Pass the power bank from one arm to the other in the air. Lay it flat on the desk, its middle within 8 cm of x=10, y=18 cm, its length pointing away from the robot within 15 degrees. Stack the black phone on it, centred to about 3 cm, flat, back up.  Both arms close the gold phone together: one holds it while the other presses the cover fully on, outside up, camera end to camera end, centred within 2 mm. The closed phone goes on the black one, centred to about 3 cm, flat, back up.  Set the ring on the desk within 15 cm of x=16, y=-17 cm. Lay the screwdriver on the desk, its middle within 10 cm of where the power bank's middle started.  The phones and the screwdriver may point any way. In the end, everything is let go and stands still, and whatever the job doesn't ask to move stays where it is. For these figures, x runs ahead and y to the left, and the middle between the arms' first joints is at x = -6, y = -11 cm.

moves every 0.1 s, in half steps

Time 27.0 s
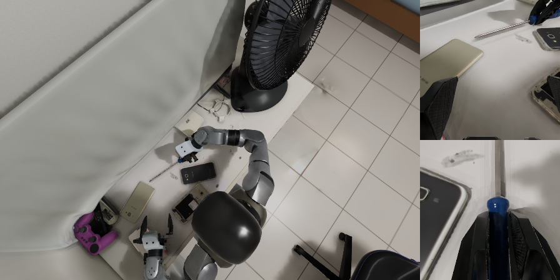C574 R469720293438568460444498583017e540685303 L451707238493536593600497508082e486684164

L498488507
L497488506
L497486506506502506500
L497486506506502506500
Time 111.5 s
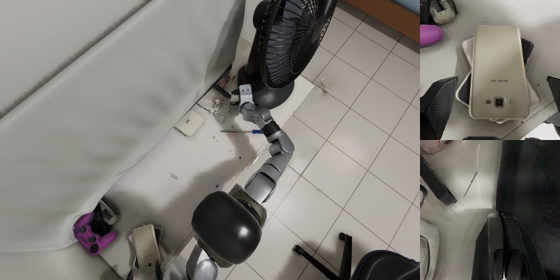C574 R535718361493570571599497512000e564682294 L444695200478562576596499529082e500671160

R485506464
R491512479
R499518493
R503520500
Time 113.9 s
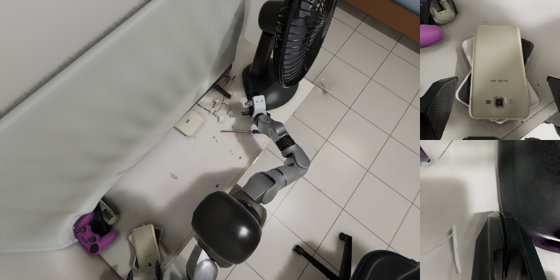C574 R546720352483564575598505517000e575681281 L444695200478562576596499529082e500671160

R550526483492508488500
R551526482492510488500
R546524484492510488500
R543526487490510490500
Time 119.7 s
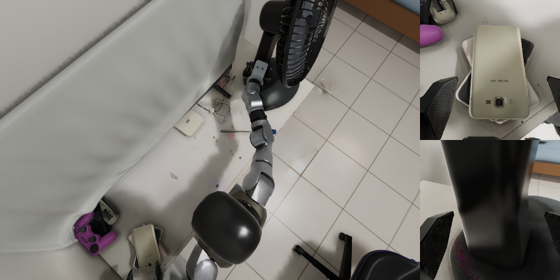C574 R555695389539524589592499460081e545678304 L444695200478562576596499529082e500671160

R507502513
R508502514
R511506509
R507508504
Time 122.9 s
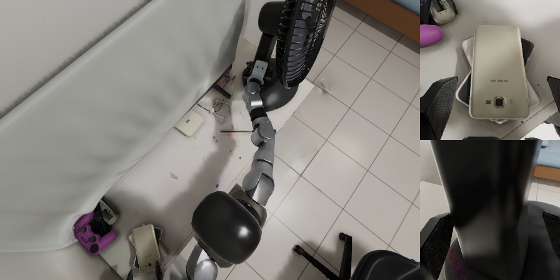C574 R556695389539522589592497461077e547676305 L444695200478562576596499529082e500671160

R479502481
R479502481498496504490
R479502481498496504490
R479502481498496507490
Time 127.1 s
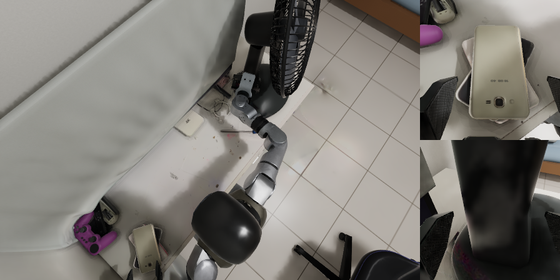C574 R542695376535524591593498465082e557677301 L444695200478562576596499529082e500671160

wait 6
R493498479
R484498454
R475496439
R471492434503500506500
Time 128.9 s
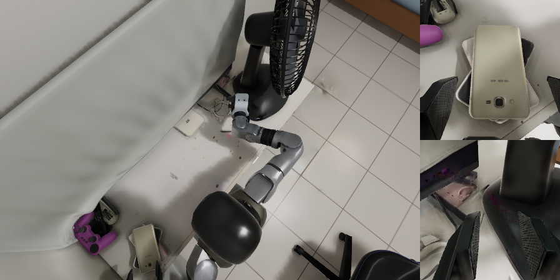C574 R530700356506534594600496495033e568671294 L444695200478562576596499529082e500671160

R465516498486460505500e517490486
R465514495486460502500
R465514495486460502500
R468514495486460500500
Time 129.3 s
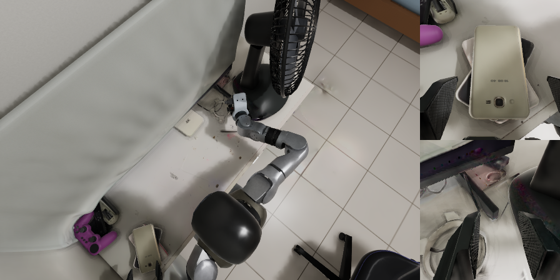C574 R525703355482543589598497521033e570668293 L444695200478562576596499529082e500671160

R469514494486462500500
R469516491484462498500e503498497
R469518488484462498500e501504499
R471518487487462495500
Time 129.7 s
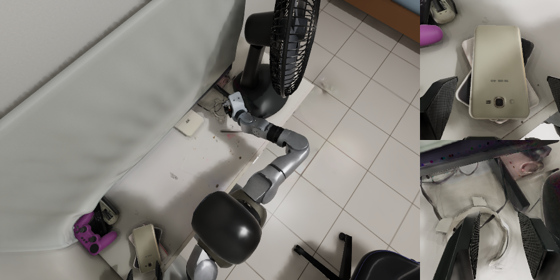C574 R518706352461551577589499545033e570666293 L444695200478562576596499529082e500671160

R471518481487462493500
R469516479489464491500
R482516484490476493500
R488512484493484496500
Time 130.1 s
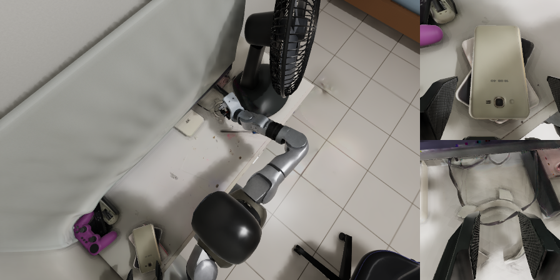C574 R513708349449557565578499562033e569665294 L444695200478562576596499529082e500671160

R491510484494488497500e501508499
R489506486496490498500e501510499
R490502487496492498500
R489500488497492500500
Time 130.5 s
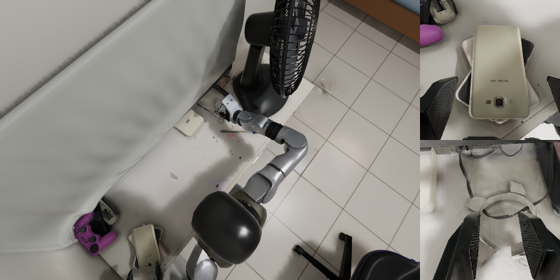C574 R512710347447560560574499567033e568665294 L444695200478562576596499529082e500671160

R489500488497490500500
R488498490497490500500
R492502491496494498500
R496502496
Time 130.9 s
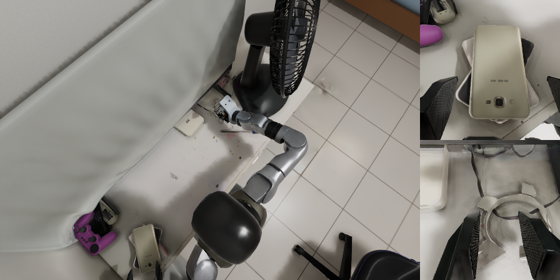C574 R510710345444561556570499571033e568665295 L444695200478562576596499529082e500671160

hold
hold
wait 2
R494510497499500501500
R489520494501498501500
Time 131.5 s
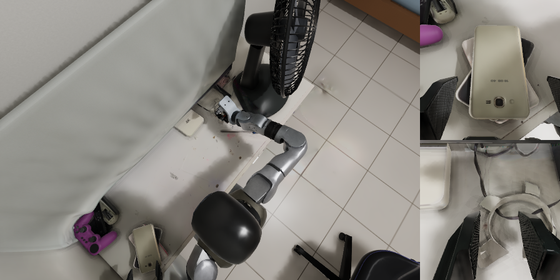C574 R509710345443561555569500572033e568665295 L444695200478562576596499529082e500671160

R489526491
R496522496500498500500
R497518497
R500518500
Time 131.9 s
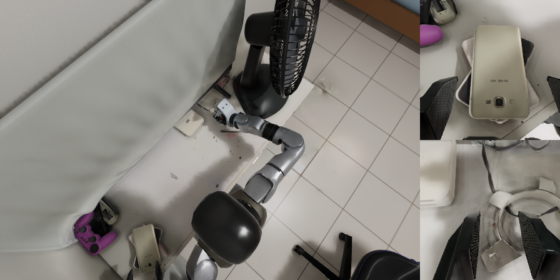C574 R507714343442561554568500573033e567668295 L444695200478562576596499529082e500671160

R501520501
R501518501
R501518501
R501514501
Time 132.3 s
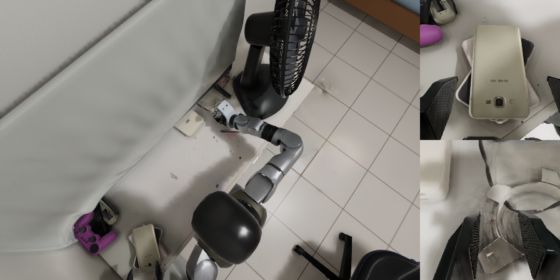C574 R508717344442561554569500573033e567671295 L444695200478562576596499529082e500671160

R500508500
hold
R500502500500500500467
R499502499500500500467
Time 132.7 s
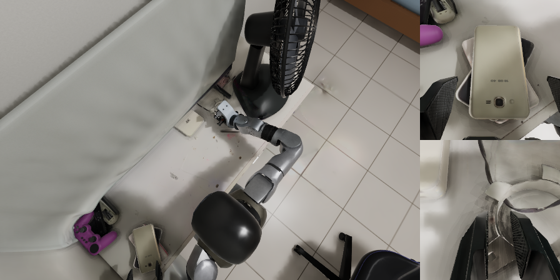C574 R508718344442561554569500573011e567671295 L444695200478562576596499529082e500671160

R499502501500500500482
R501504499
hold
hold
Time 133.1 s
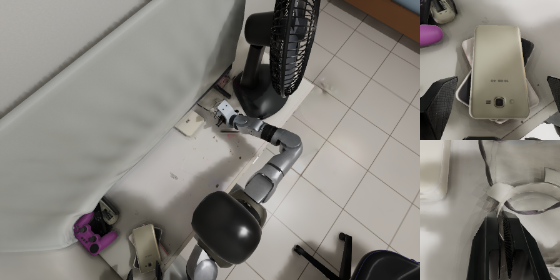C574 R508718344442561555569500573004e566671296 L444695200478562576596499529082e500671160

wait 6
R486474511
R473444523
R472440526
R481452521
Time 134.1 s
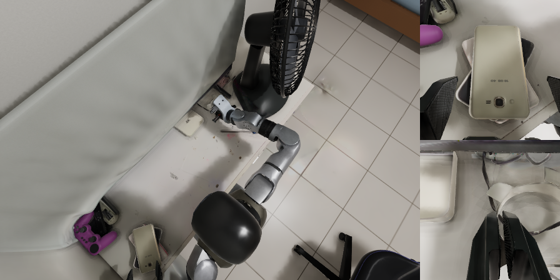C574 R504711347442562554568500573004e564669298 L444695200478562576596499529082e500671160

R475466488501492501497
R463466461501480501497
R460470452503478503497
R455466449503476506497
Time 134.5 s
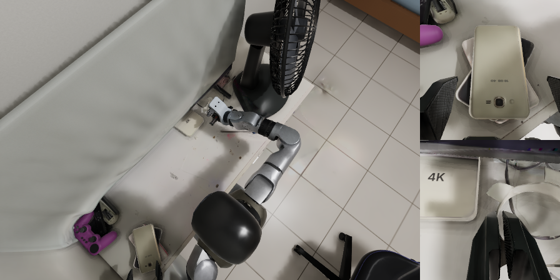C574 R499708340438563547560500580004e564666298 L444695200478562576596499529082e500671160

R452466441503472506497
R449464435504470504497
R449468432504468507497
R451472428503468506497
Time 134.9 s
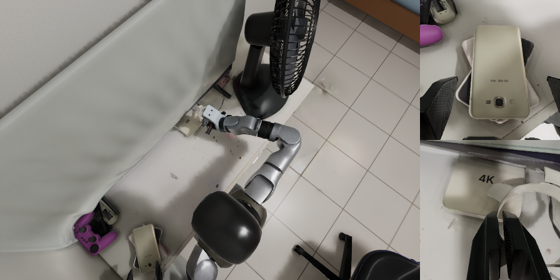C574 R492704329430562535545500589004e563665299 L444695200478562576596499529082e500671160

R455476432504470504497
R458484427503468503497e490514507
R464494424501468501497e490520507
R465496428501470501497
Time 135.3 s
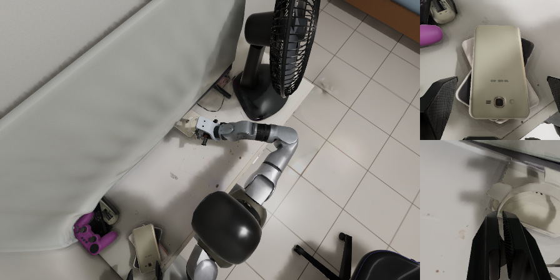C574 R485703316424561521527501596004e562667300 L444695200478562576596499529082e500671160

R471500429503470503497
R475512424501470501497
R476514426501470501497
R481520427503470503497
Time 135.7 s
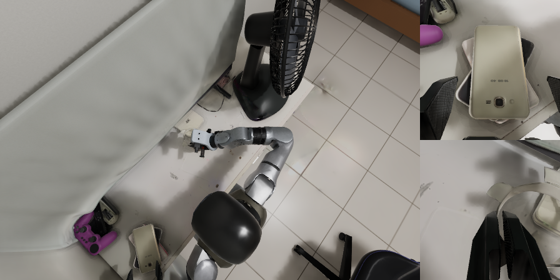C574 R481705304421561507510501600004e559671301 L444695200478562576596499529082e500671160

R488526435503474500497
R490524446501478501497
R493522460501484501497
R495524472501488501497
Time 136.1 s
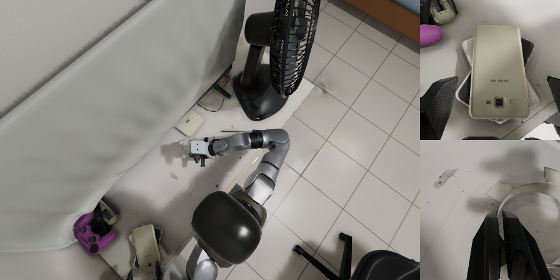C574 R480710295421562498498501600004e558675300 L444695200478562576596499529082e500671160

R495520477503492503497
R495512483501494504497
R495508489501496504497
R493508493
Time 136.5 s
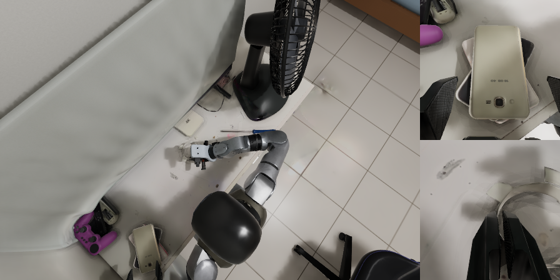C574 R480714293422562496496501600004e558678300 L444695200478562576596499529082e500671160

R493510496
R494510497
R494510497
R493506496
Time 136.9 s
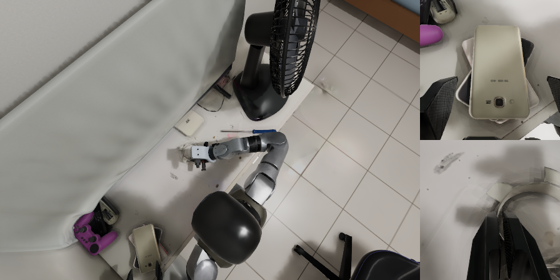C574 R480717293422562496496500600004e558680299 L444695200478562576596499529082e500671160

R493502496
R494496497
R494494497
R494494497
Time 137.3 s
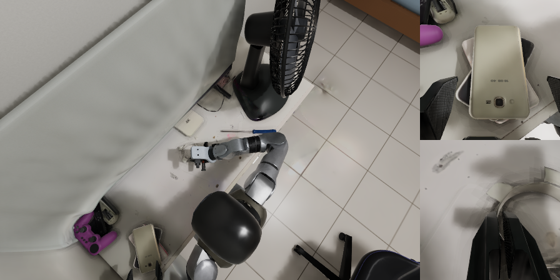C574 R480717293421562496496500600004e558680299 L444695200478562576596499529082e500671160

R494494497
R494494497
R496496498
R499498499
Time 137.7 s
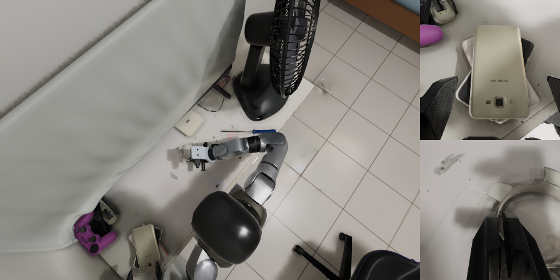C574 R479717292421561496495500600004e558680299 L444695200478562576596499529082e500671160

hold
hold
hold
hold
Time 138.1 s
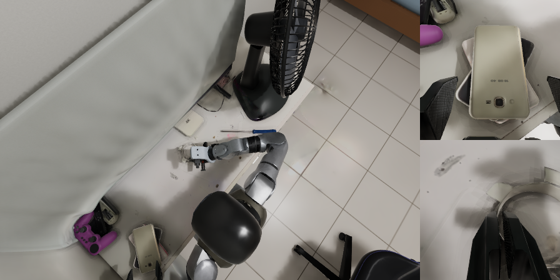C574 R479717292420561496495500600004e558680299 L444695200478562576596499529082e500671160

R500500500500500500529
R500500500500500500529
R499500499500498500520
hold
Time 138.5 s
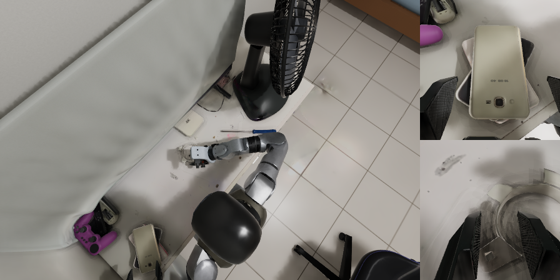C574 R479717292421560495494500600031e558680299 L444695200478562576596499529082e500671160

hold
hold
hold
R501478501
R501456501
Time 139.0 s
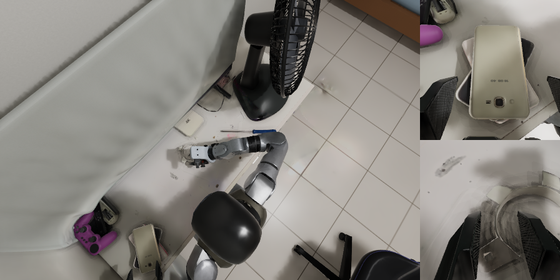C574 R479715292421561496494500600031e558679299 L444695200478562576596499529082e500671160

R500454497
R500464497
R500466500499502501540
R497460503500502506540
